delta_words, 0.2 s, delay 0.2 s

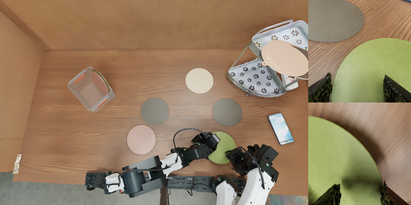R 316 894 -33, -13 97 19, 53 23 -82, 42. L 239 902 56, 76 48 44, 56 -15 -81, 54. Camera 945, -6 96 27, 100 6 0

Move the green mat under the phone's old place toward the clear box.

R left 78 up 14 away 29 tipaway 6 ccw 4 tipleft 7 close 1 L left 37 up 31 near 31 tipnear 3 cw 3 tipright 6 close 1
